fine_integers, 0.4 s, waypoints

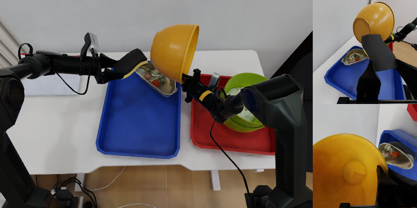R 468 -89 175, 81 52 -25, -37 14 -92, 6. L 433 141 274, 18 -89 -42, -92 -31 25, 55. Camera 7 17 849, 45 -1 -89, -1 -100 0
46784,-8892,17513,-14638,11384,-4752,642,43277,14123,27381,18265,-11128,9296,5453

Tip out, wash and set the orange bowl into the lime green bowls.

46780,-8893,17509,-14618,11377,-4768,0,44025,12408,27906,18956,-11594,8074,1794
